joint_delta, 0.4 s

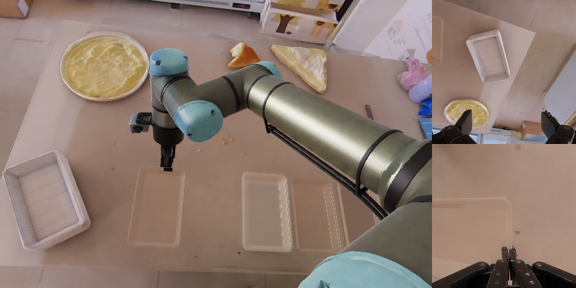R joints 105 -60 91 -105 -80 120, 498 13 49, -33 10 -94, 90 -27 -34, 3. L joints 72 -127 111 -103 -82 -16, 375 368 426, 48 1 -87, -2 100 0, 87. Camera 246 36 750, 37 -22 -90, -25 -96 13

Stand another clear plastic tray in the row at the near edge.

R501510499496498500513
